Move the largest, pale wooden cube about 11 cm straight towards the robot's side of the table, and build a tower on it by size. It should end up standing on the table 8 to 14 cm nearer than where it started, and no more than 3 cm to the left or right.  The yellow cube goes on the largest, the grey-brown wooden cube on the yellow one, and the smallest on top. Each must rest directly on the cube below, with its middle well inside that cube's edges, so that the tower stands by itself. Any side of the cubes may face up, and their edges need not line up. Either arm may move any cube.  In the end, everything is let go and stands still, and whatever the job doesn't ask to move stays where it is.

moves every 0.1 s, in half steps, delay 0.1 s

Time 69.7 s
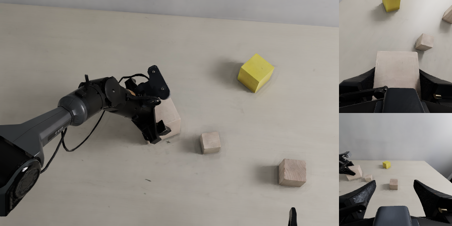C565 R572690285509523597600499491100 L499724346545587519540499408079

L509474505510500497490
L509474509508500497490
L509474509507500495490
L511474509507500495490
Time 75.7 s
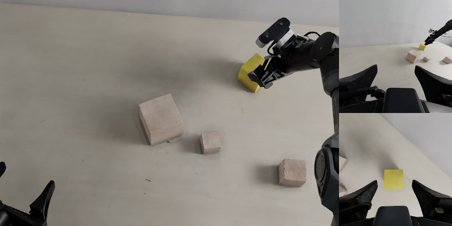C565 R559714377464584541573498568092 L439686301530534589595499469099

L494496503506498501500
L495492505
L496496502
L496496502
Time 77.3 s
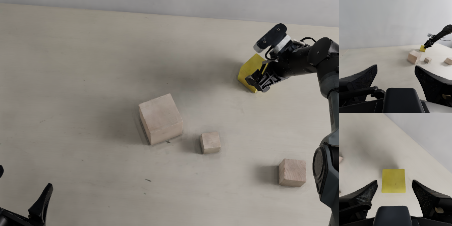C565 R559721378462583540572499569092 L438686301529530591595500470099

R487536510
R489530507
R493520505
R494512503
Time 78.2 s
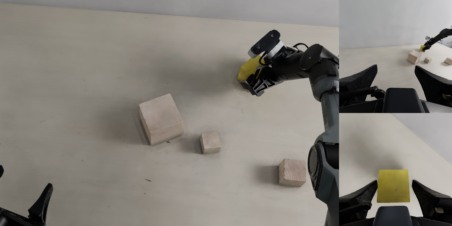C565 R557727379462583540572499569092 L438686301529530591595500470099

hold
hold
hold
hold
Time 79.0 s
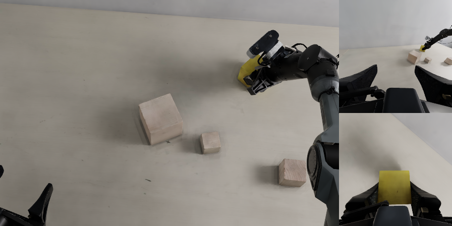C565 R557728380463583541572498569059 L438686301529530591595500470099

R500500500500500500486
R500500500500500500486
R498472498
R493446495
R469416479498502500490
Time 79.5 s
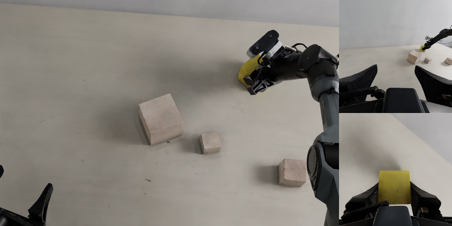C565 R557727380463583541573499569059 L438686301529530591595500470099

R444388468500504500490
R416390453500508500490
R400408439500508500490
R394430434498510500490
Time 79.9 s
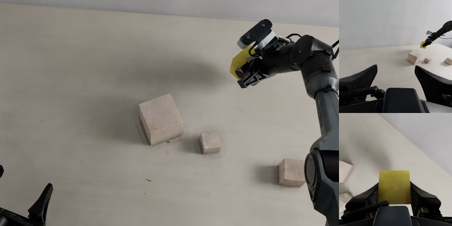C565 R547712375464584541574499567059 L438686301529530591595500470099

R394442436500514500490
R394448438502516500490
R392452436504516502490
R390460436504516502490
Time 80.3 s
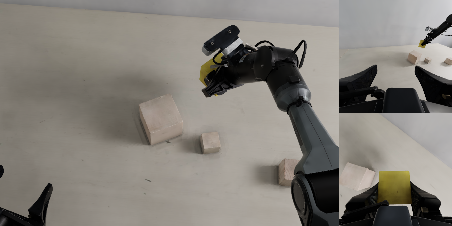C565 R530704365466585541578500563059 L438686301529530591595500470099

R388466437504516502490
R390478438504514502490
R392488438504514500490
R416510451504510500490
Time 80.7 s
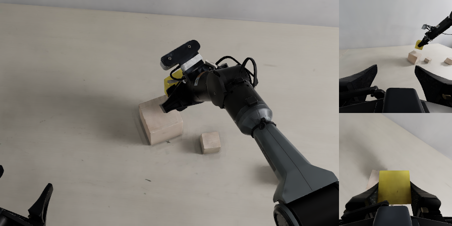C565 R507700352470585544582499557059 L438686301529530591595500470099

R440526465504508502490
R470518485504506502490
R494506501504504502490
R503500506
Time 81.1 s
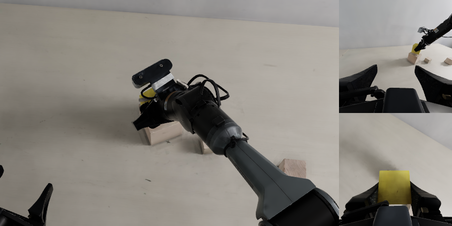C565 R496703345472584545584499554059 L438686301529530591595500470099

R503500506
R505500505
R505498505
R504498504
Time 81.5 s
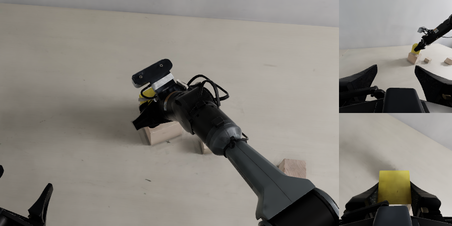C565 R496704345472584546584499554059 L438686301529530591595500470099

R504500504
R502498502
R502498502
hold
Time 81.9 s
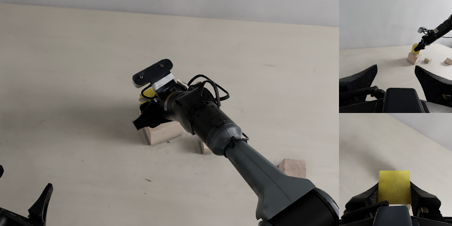C565 R496704345472584547584499554059 L438686301529530591595500470099

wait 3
R502508500
R502518500
R502522500
R502522500
R500518500
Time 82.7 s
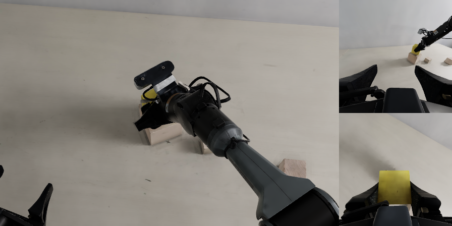C565 R497706345472583547585499553059 L438686301529530591595500470099

R500516500
R500514500
R500512500
R500510500
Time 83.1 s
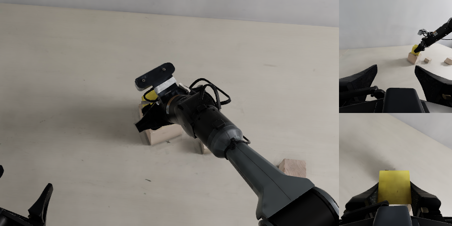C565 R497707346472583548585499553059 L438686301529530591595500470099

R498510500
R498508500
R498506500
hold
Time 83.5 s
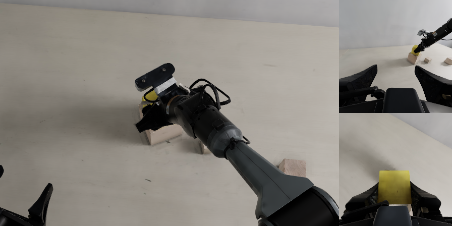C565 R497707346472583547585498553059 L438686301529530591595500470099

R500504500
hold
hold
hold
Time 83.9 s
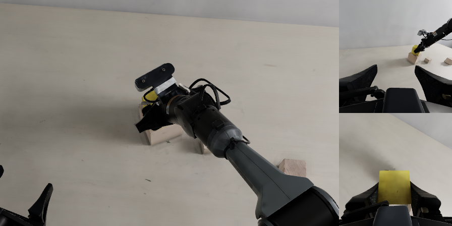C565 R497707346472583548584498554059 L438686301529530591595500470099

R500502500498502500533
R500502498498500500533
R500500498500500500523
R500494500500500500505
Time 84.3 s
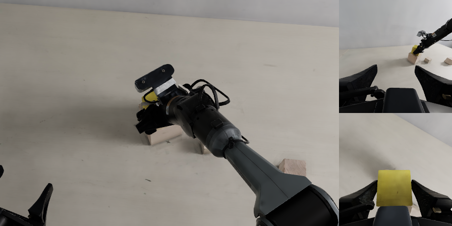C565 R497709346472584547584498554088 L438686301529530591595500470099

R500492500
R500492498
R500494498
R512478481
R524462463
R549444438500504500500
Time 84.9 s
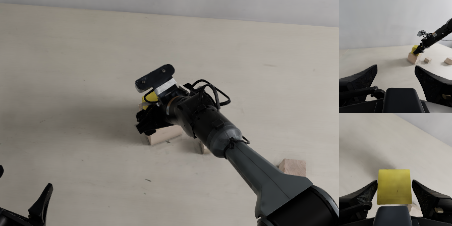C565 R498707344472584547584498554091 L438686301529530591595500470099

R565436420500508500500
R587444413498516498500
R601456416496524496500
R616476424494530497500
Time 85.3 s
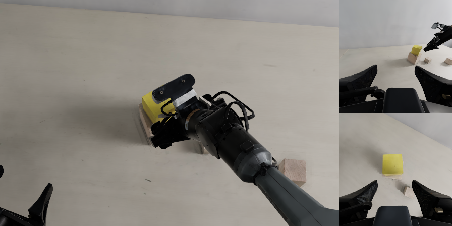C565 R508696332474584548587499549091 L438686301529530591595500470099

R625492431493534495500
R632510440493538495500
R635522446491540495500
R635534452492542497500
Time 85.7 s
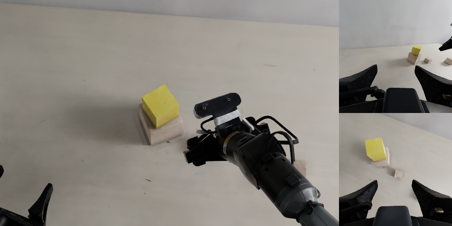C565 R528694321485585550595499531091 L438686301529530591595500470099

R634542456492540497500
R633552462494538499496
R629556471496536498500
R622560480498532498492
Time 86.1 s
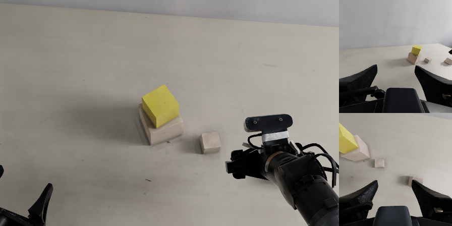C565 R551701314498588547600498508089 L438686301529530591595500470099

R615564485500528500494
R590564494500520500500
R568564500500514500500
R536546502500508500500
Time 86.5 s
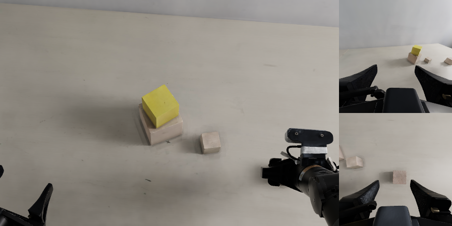C565 R569710311506589545600498491082 L438686301529530591595500470099

R516526500
R504512500
R500510500
R500510498
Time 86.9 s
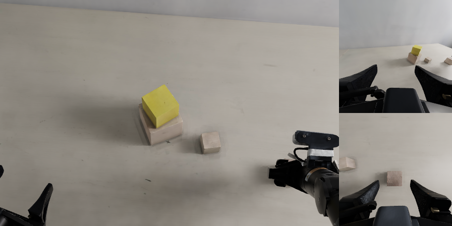C565 R572714312507589545599498488082 L438686301529530591595500470099

R500510498
R500508498
R500506498
hold
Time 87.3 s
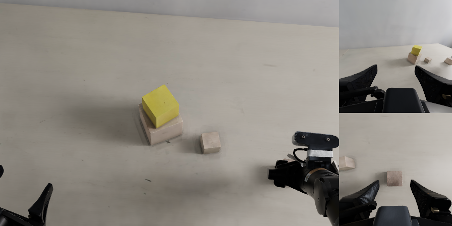C565 R572714312507589545599498488082 L438686301529530591595500470099

hold
hold
hold
R499520506
R499540512
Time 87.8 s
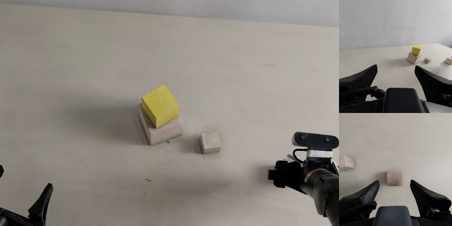C565 R572715312507589545599498489082 L438686301529530591595500470099

R500552516
R502552516
R502544516
R502538514
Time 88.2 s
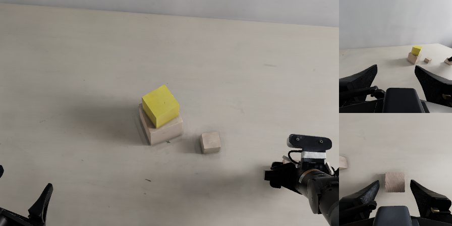C565 R572723313507589544599498489082 L438686301529530591595500470099

R501530510
R501524508
R500514504
R500506502
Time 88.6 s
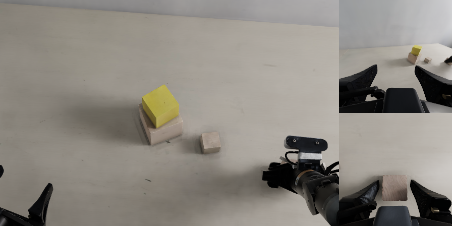C565 R572729315507589545599498489082 L438686301529530591595500470099

hold
hold
hold
hold
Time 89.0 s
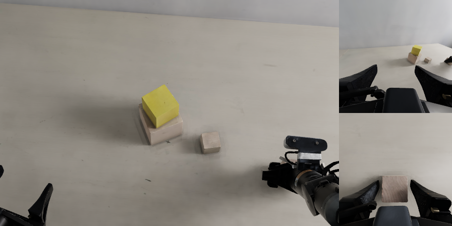C565 R572729315507589545599498489082 L438686301529530591595500470099

R500500500502500500460
R500500500502500500460
R500500500500500500467
R500498500500500500486
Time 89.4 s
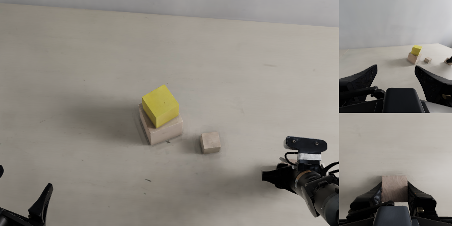C565 R572729315507589545599498489049 L438686301529530591595500470099

R500498500500500500486
R500500500500500500486
R498472500
R498444502
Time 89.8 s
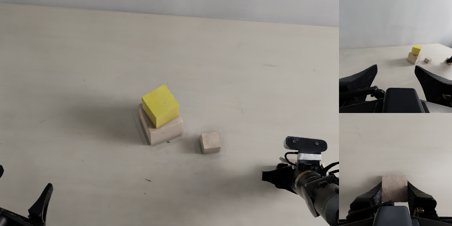C565 R572729315507589545599498489049 L438686301529530591595500470099

R481408508500492500490
R462382519502486502490
R435380528502478502490
R417386532502474500490
